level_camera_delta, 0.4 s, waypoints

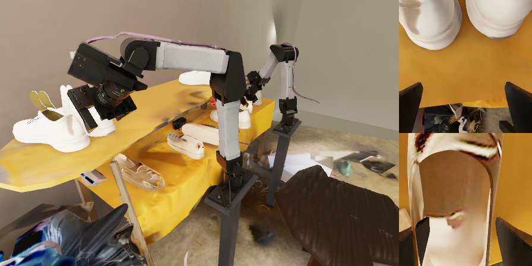R 328 567 1473, -34 78 53, 85 1 53, 69. L -266 260 548, -65 57 50, 59 -3 81, 87. Camera 615, 0 47 88, 100 0 0

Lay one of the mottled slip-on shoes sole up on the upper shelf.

R515377459503505523459 L591476625533499471500
